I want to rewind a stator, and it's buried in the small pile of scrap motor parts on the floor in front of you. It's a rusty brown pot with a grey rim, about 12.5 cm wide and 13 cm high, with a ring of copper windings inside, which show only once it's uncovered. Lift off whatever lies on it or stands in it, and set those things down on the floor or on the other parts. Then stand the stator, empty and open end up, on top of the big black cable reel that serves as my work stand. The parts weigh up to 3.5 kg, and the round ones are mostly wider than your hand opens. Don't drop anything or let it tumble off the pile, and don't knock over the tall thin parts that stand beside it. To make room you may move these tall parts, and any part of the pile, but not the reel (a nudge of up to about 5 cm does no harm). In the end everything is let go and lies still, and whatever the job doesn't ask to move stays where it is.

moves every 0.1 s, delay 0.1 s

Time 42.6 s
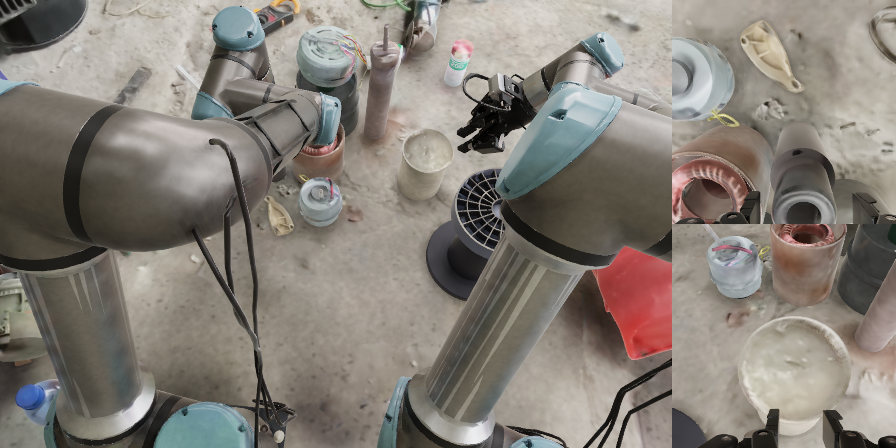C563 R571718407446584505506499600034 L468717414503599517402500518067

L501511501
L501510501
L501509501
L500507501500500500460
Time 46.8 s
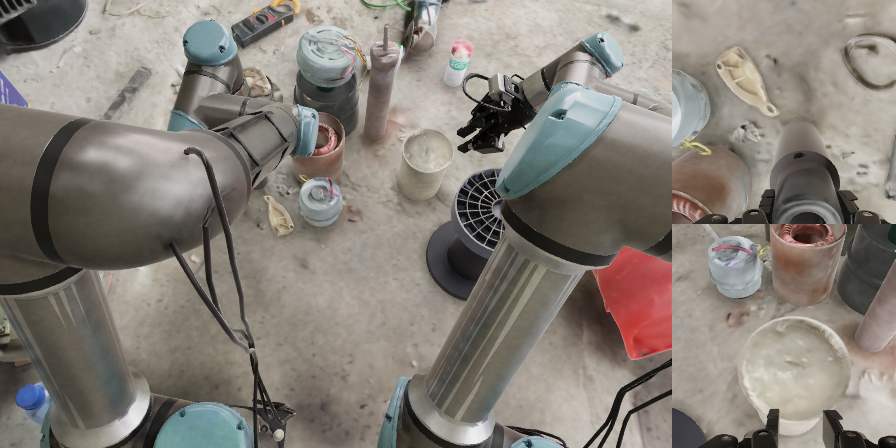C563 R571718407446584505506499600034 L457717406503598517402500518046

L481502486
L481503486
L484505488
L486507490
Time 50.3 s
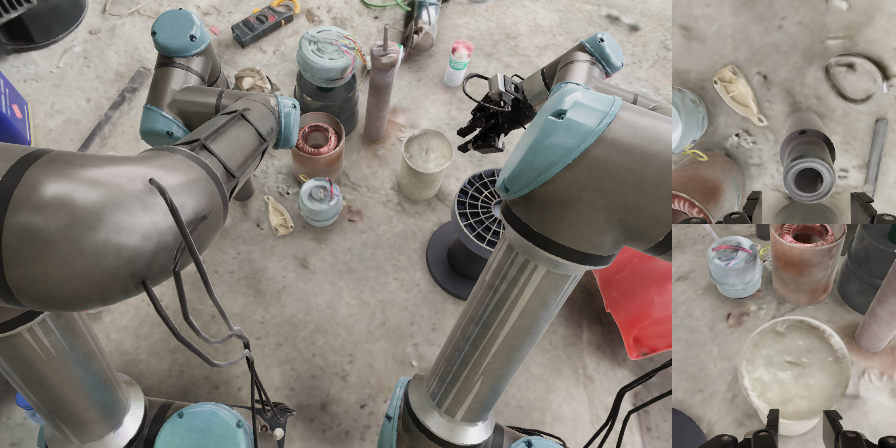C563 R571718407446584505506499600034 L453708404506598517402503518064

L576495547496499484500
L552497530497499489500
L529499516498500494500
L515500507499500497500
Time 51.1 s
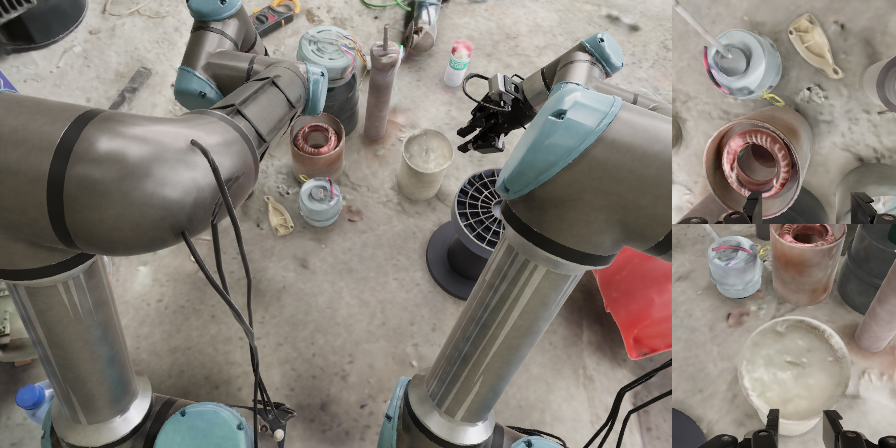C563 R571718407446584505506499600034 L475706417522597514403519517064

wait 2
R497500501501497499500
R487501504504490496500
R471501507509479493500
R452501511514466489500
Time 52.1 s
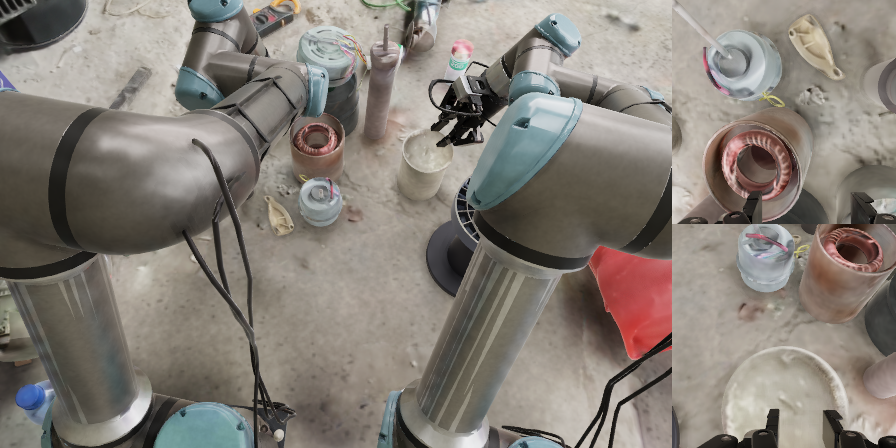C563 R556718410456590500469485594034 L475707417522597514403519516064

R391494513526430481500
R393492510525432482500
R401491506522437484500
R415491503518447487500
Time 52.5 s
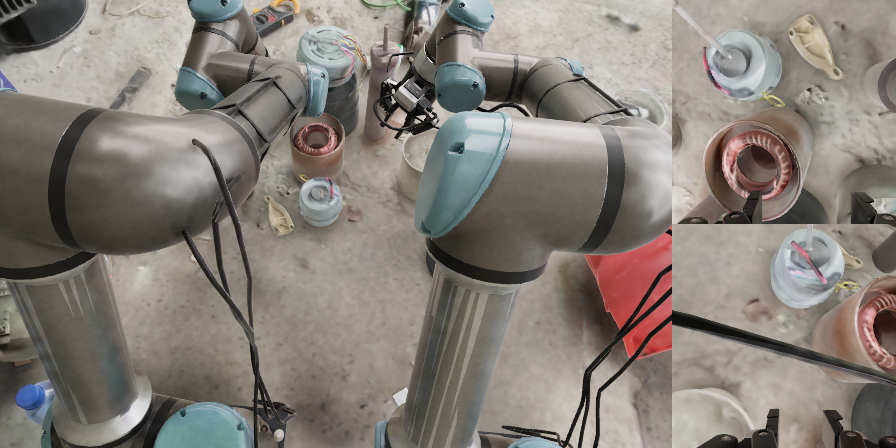C563 R531717414471596499421477557034 L475707417522597514403519517064

R435493501513460490500
R457496500508474494500
R474498500505485496500
R487500500502492498500
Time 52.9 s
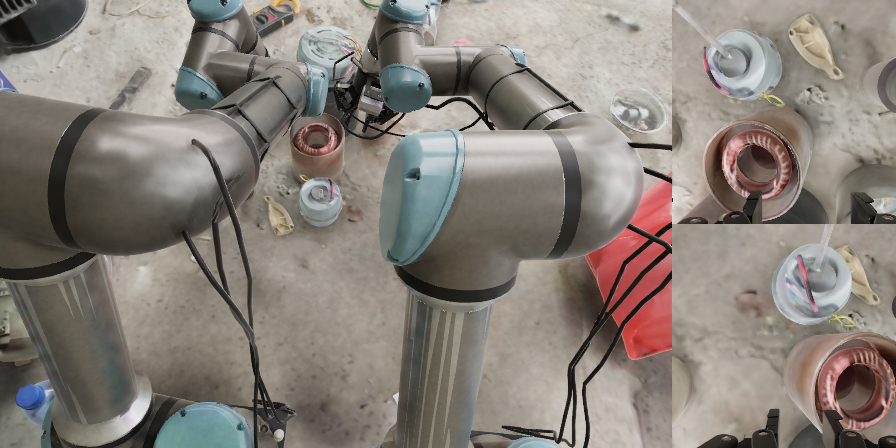C563 R515714415480598502404480521034 L475707417522597514403519517064

R493501500501496499500
R497501500
R498502500
hold
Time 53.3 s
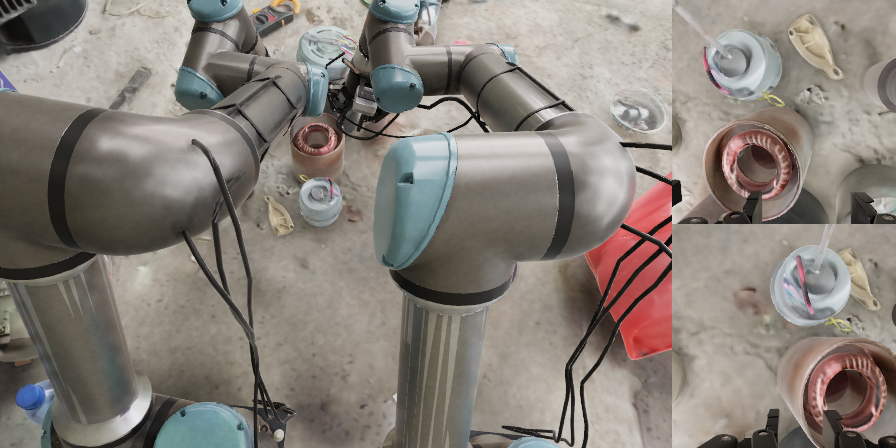C563 R512714415481598503403481516034 L475707417522597514403519517064

hold
hold
hold
hold
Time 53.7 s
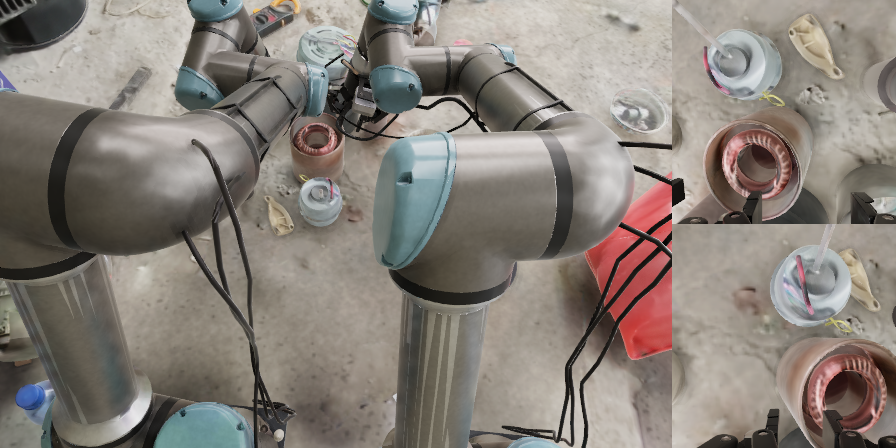C563 R512715415481598503403481516034 L475707417522597514403519517064

hold
R500503500 L500504500500500500470
R499507501 L501508501500500500470
R499510501 L502513502500500500470
R498513500 L503519502
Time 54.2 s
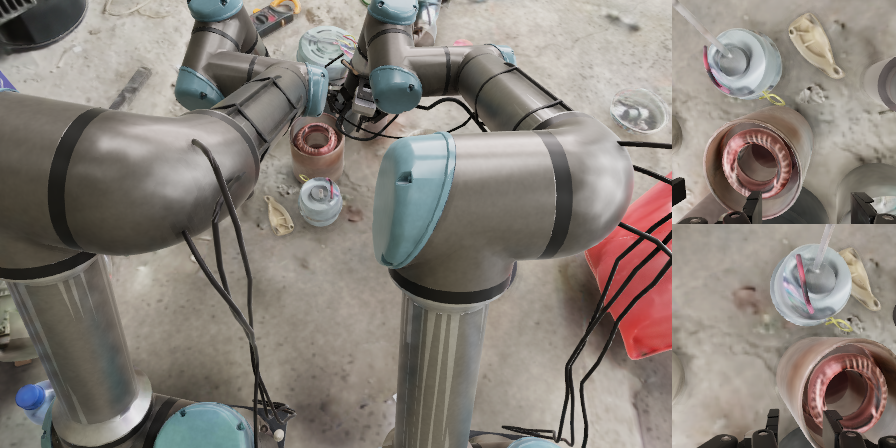C563 R512715415481598503403481516034 L475707417522597514403519517059

R498514500 L504522502499500500482
R497515499 L505523502
R497515500 L505524502
R497515500 L505524502
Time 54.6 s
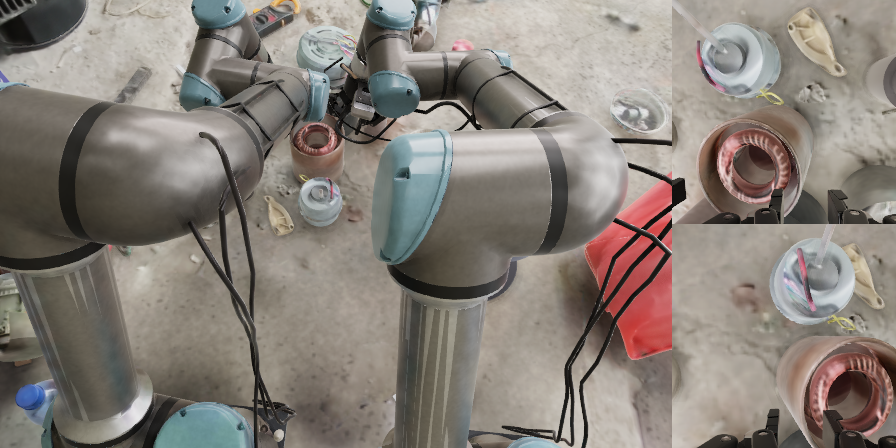C563 R511718415481598503403481516034 L476711418522597514403519517034

R497515500 L505524502
R498515500 L505525502
R498515499 L505525502
R498515499 L505525502
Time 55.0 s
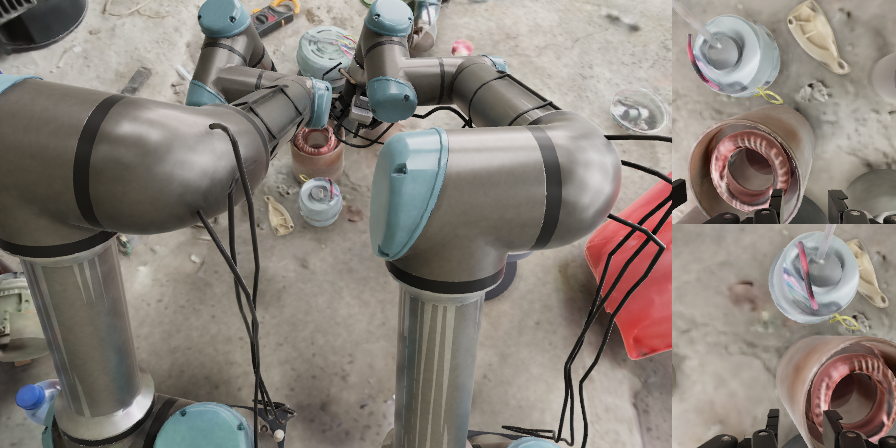C563 R511722416481598503403481516034 L477716418522597514403519516035

R497515499 L505525502
R497515499 L505524502
R497515499 L505524502
R497515499 L504524502
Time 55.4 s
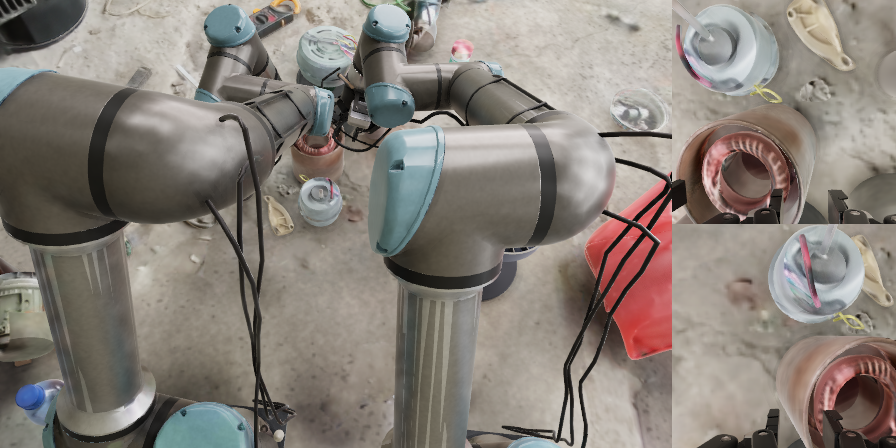C563 R510725416481598503403481516034 L478722419522597514403520516035

R497515500 L504525502
R497515500 L504525502
R497515500 L504523502
R497516499 L504522502
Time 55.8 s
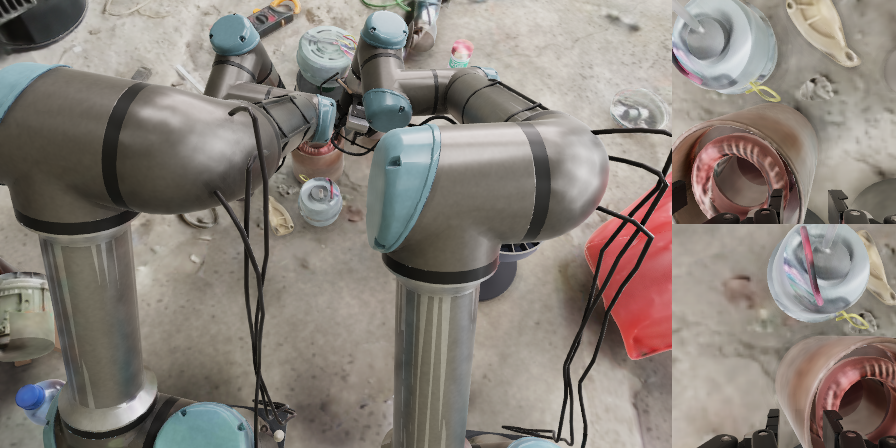C563 R510728416481598503403481516034 L479727420522597514403520517035

R497515499 L504519501
R497514499 L503517501
R498511499500500500483 L502513501500500501483
R499508499500500500483 L502510500500500501483
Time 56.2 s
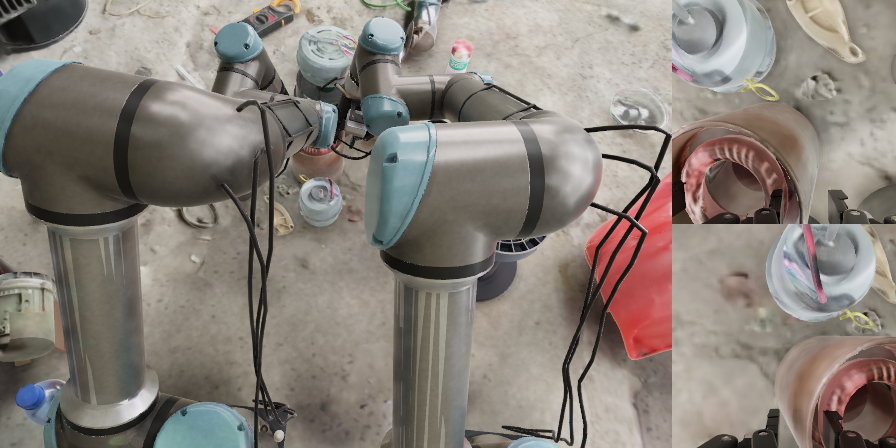C563 R509732416481598503403481516034 L480731420522597514403520516035

R499505499500500500479 L501506500500500501479
R499502499500500500479 L501504499500500500479
R499500499500500500487 L500502499500500500486
R500499499500500500493 L500501499500500500493
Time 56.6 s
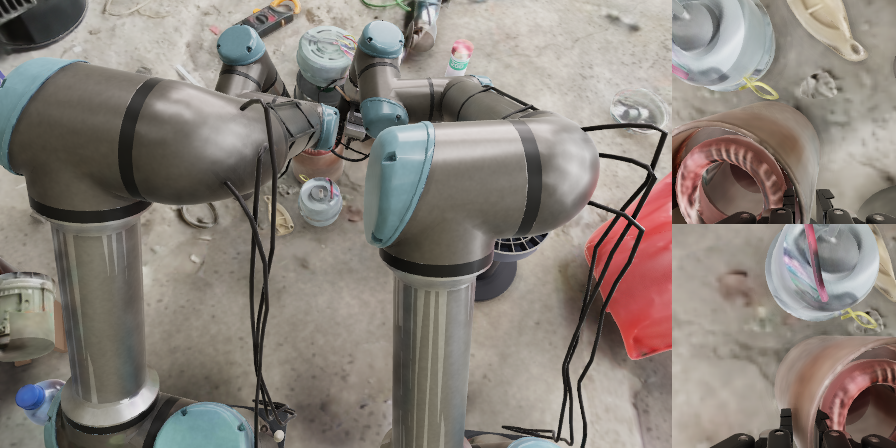C563 R509733416481598503403481516016 L480732421521597514403519517017

R500497499500500500492 L500499499500500500491
R500496499500500500493 L500498499500500500493
R501494499500500500488 L499496499500500500489
R501492499500500500488 L499494499500500500489
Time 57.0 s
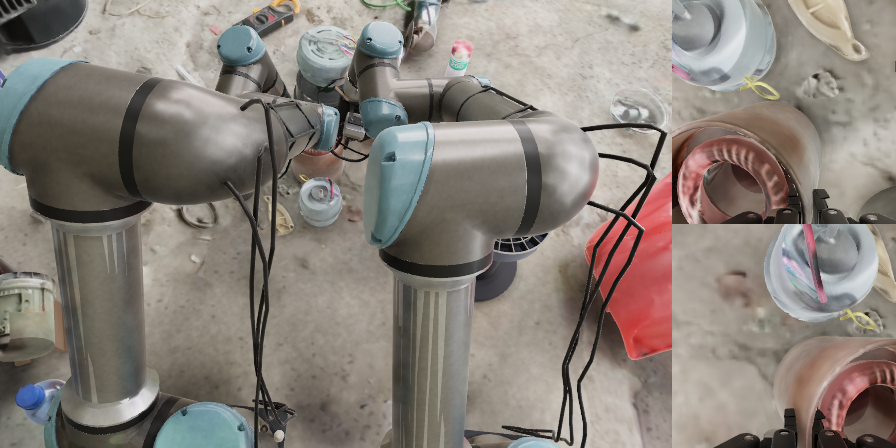C563 R508733416481598503403481516012 L481732421522597514403519517012

R501488500500500500488 L499491499500500500489
R501484501 L499487500
R501479502 L499481501
R501475503 L499478501
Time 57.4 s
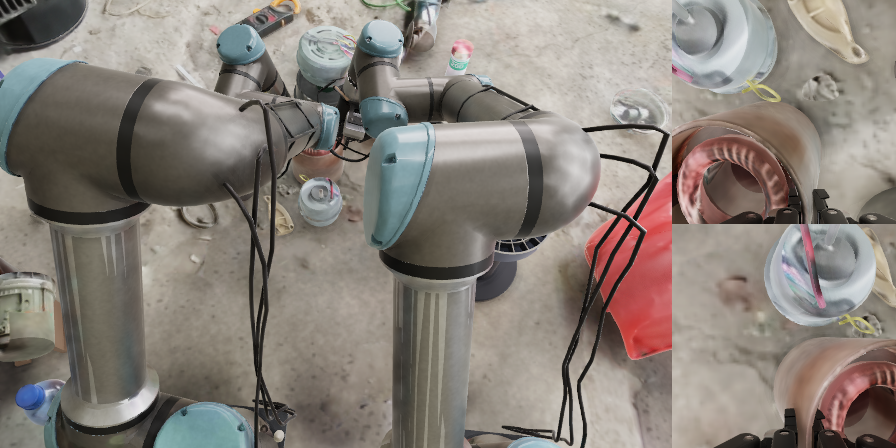C563 R508732415481598502403481516012 L481731420522597513403519517011

R501472504 L499474502
R501471504 L499473502
R501476503 L499478502
R501482503 L499484502
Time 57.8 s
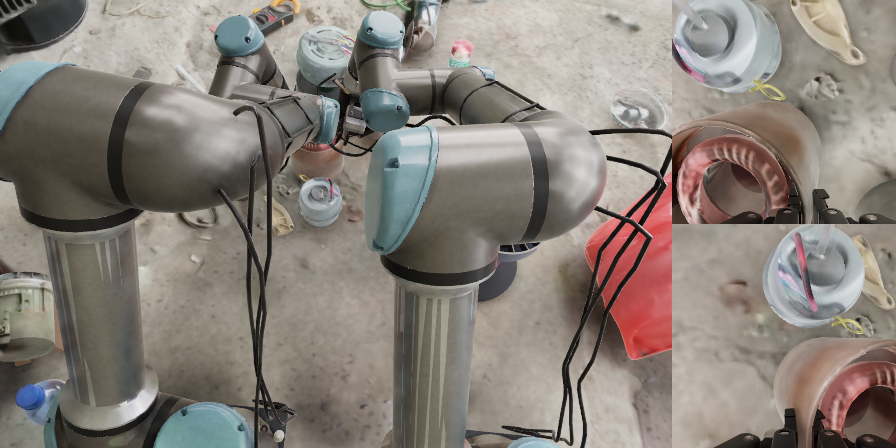C563 R508727415481598502403481516012 L480727420522597513403519517011

R501487503 L499489501
R501490503 L499493501
R501492503 L499495501
R501494503 L499497501
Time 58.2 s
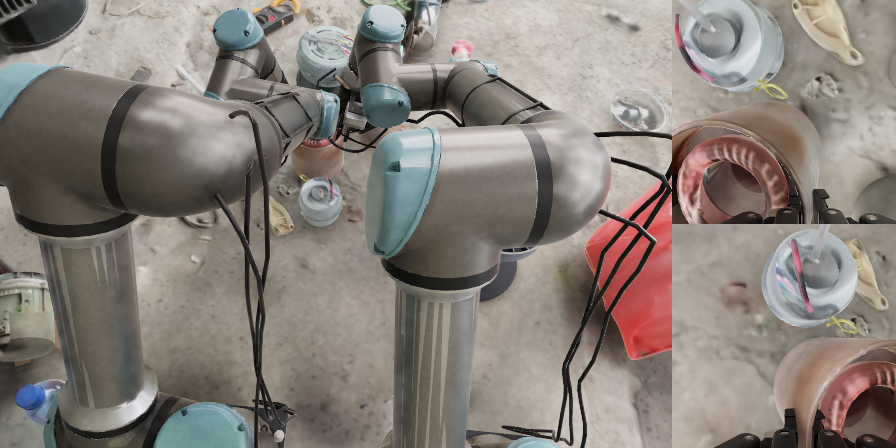C563 R508725415481598502403481516012 L480724420522597514403519517011

R501496502
R501497502
R501497502
R501498502
R501498502
R501498502
R501498502
R501498502
R501498502
R501498502
R501498502
R503494502 L502497501
R505490502 L503493500
R508486501 L506488500
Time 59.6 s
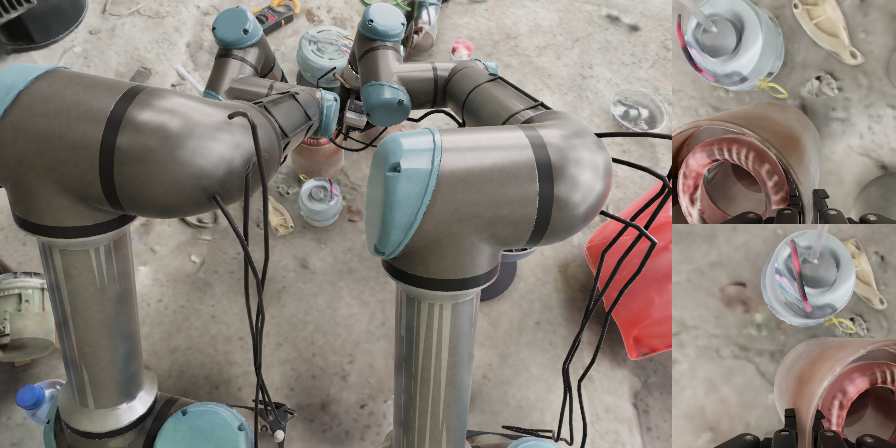C563 R508724415481598502403481516012 L480723420522597514403519517011

R511482501 L509485500
R514480501 L512483500
R516479501 L514482500
R517479501 L515482500
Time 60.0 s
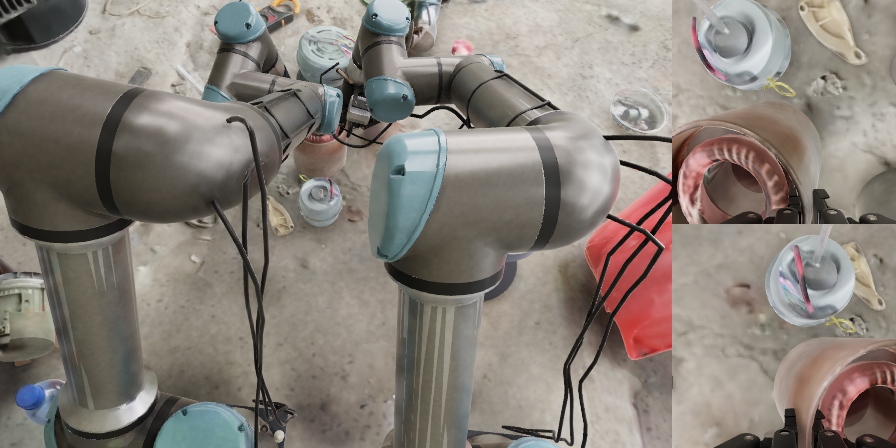C563 R510720415481598503403481516012 L482720420522597514403519517011

R517480501 L515483500
R517481501 L516483499
R518481500 L516484499
R518481500 L517484498
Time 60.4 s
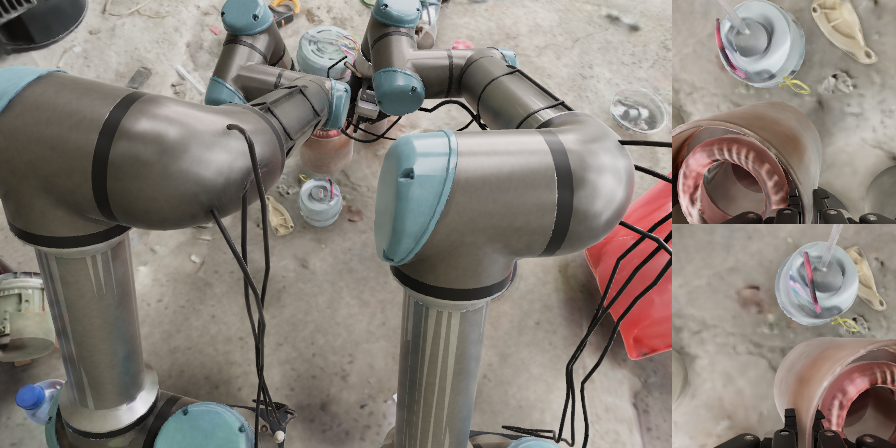C563 R514716415481598503403481516012 L486715420522597514403519517011

R518482499 L516485498
R518482498 L517485497
R519482498 L517485496
R519482497 L518485496
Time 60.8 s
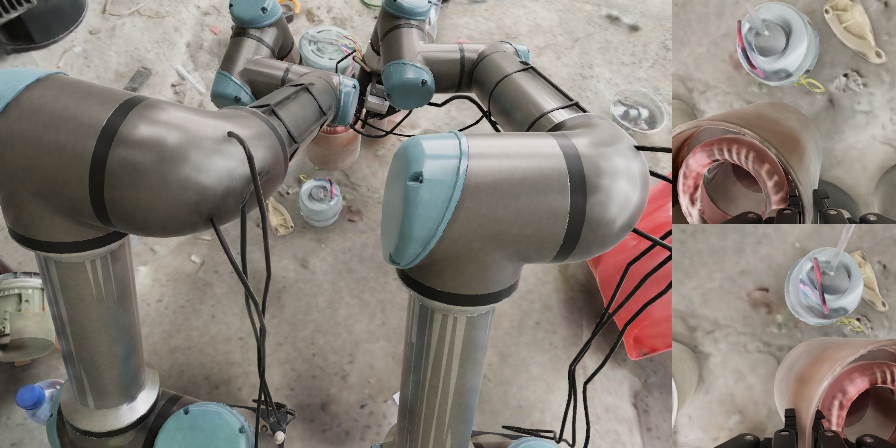C563 R518712414481598503403481516012 L490711419522597514403519517011

R518483497 L517486496
R518483496 L517486495
R518483495 L517486494500499500490
R518482494 L517485493
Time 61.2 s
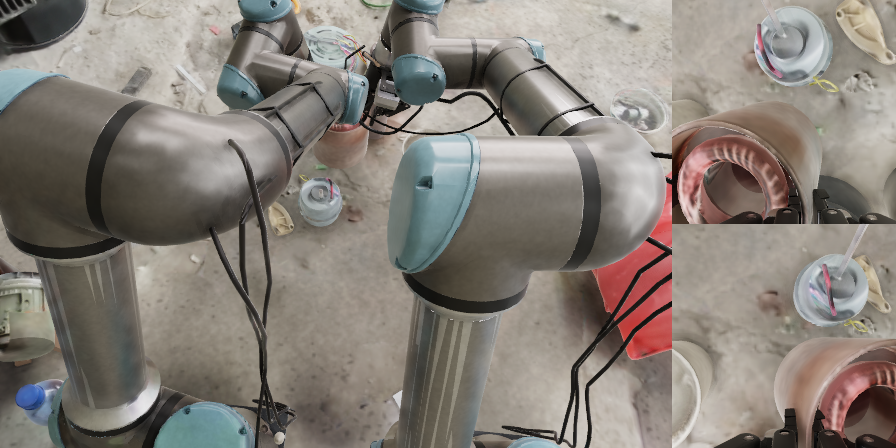C563 R522708413481598503403481516012 L494707418522597514403519517011

R518483494 L516486493
R517483494 L516486492
R517483493 L516486491
R517483492500499500490 L516486490
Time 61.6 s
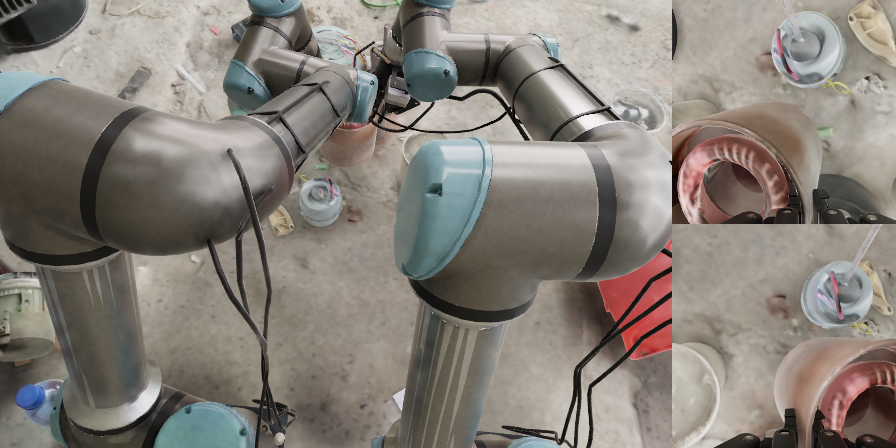C563 R526704412481598503403481516012 L498703417522597514403519516011

R517484492 L515487490
R517484491 L515487489500499500490
R517483491 L515487489
R517483490 L515487488
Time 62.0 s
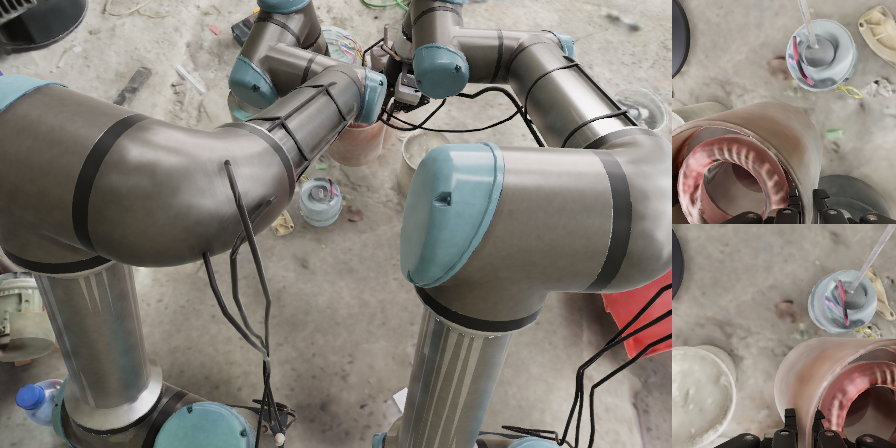C563 R529701410481598502403481515012 L501700414522597514403519516011

R516484491 L514487489
R516484490 L514487489
R516484490 L514487488
R516483490501499500490 L515487488499499501490
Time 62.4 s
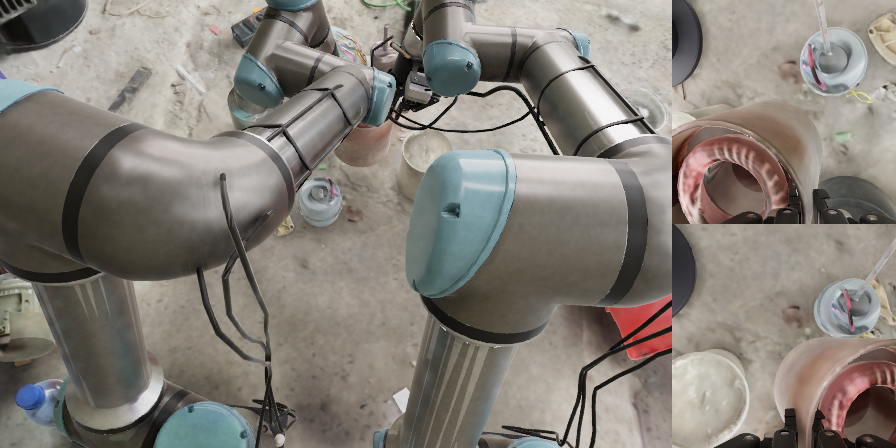C563 R533697407481598502403481515012 L505696412522597515403519515011

R516484490 L514488488
R516484490 L515488488
R516484490 L514487488
R516483489 L515487487
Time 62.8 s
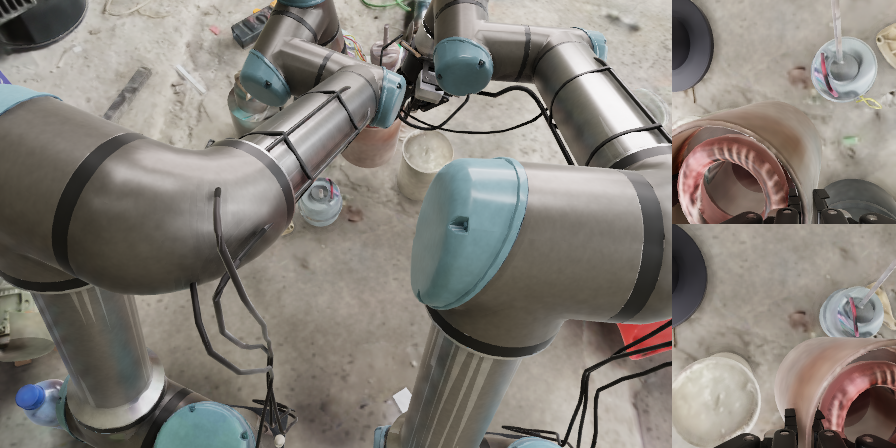C563 R536694405481598502403481514012 L508693409521597514403519514011

R515484490 L514488488
R515484489 L514488487500499500490
R515484489 L514488487
R516484489500499500490 L515487487
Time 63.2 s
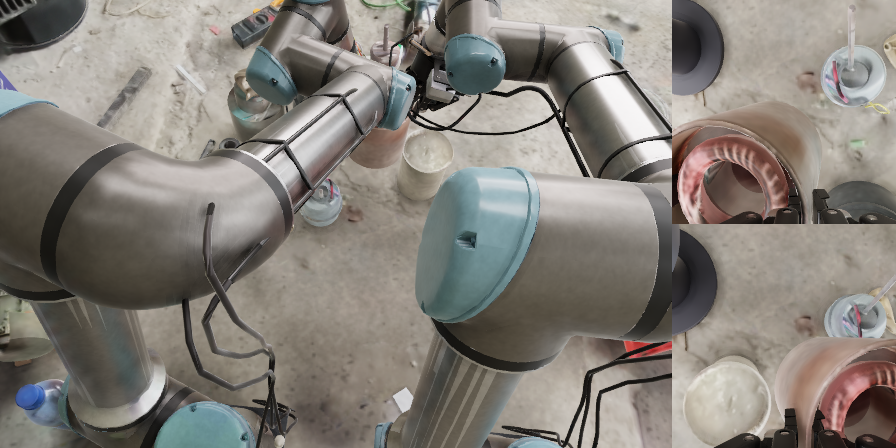C563 R540690402481598502403481514011 L511689406521597514403519514011

R515484489 L514488487
R515484489 L514488487
R516484489 L514488487
R516484489 L515488487
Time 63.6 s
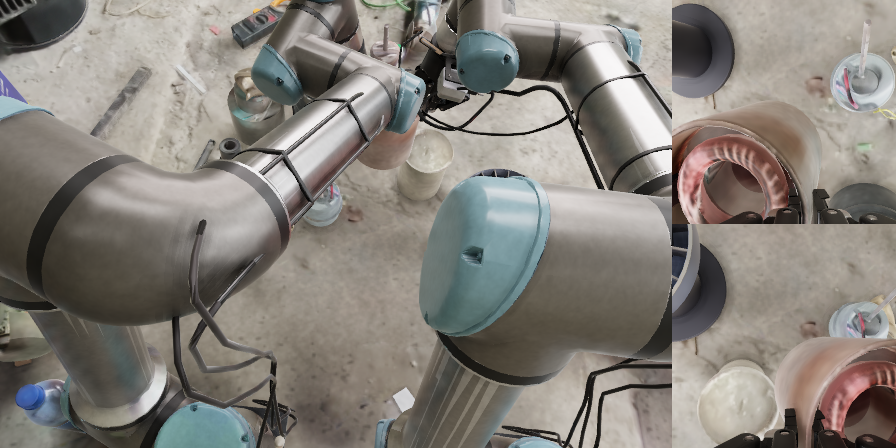C563 R543687399481598502403481513011 L515686403521597514403519513011

R515484489 L514488488
R516484489 L515488487500499500490
R516484489 L515488487
R516484489 L515488487
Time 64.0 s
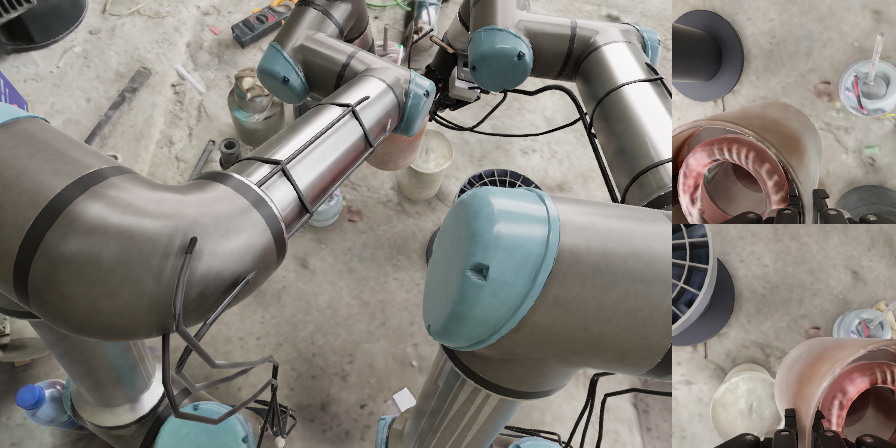C563 R546683396481598502403481513011 L518682400521597515403519513011

R515485489500499500490 L514489487
R515485489 L514489487
R516485489 L515489487
R516484489 L515488487
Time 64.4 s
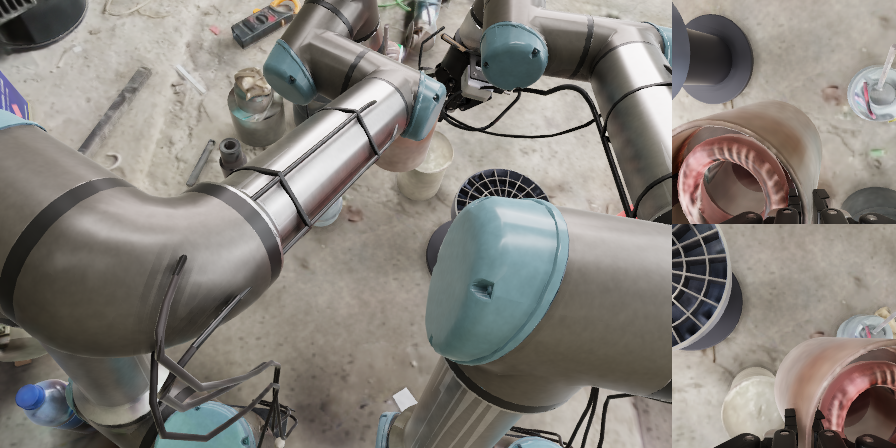C563 R550680393481598502403481512012 L521679397521597515403519512011

R516485489 L515489487500499500490
R516485489 L515489487
R516485489 L515488487
R516485488501499500490 L516488487
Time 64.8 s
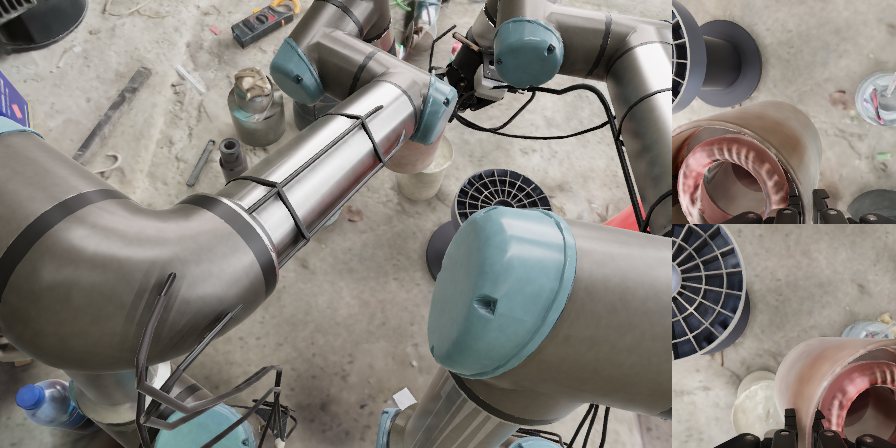C563 R553677391481598501403481512012 L525675394521597515403519512011

R516485489 L515489487
R516485489 L515489487
R517486488 L516490487
R517486488 L516490486500499500490
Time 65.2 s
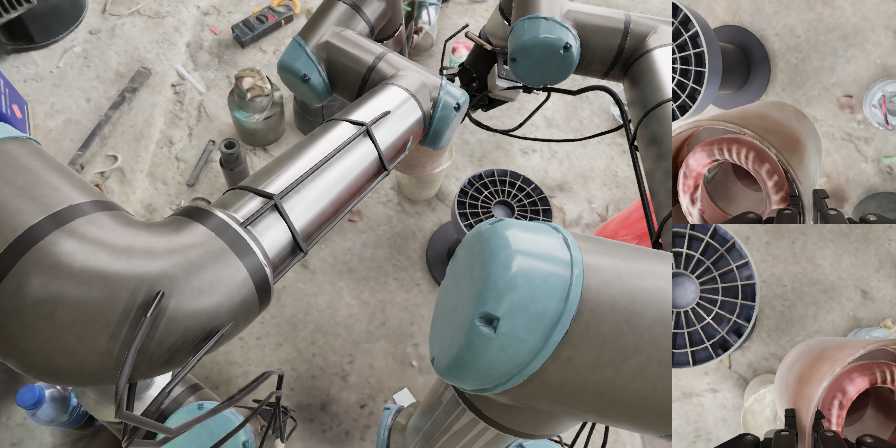C563 R557673388481598501402481511012 L528672391521597515403519512011

R517487488 L516490487
R517487488 L516491486
R517488488 L517492486
R518488487 L517492485
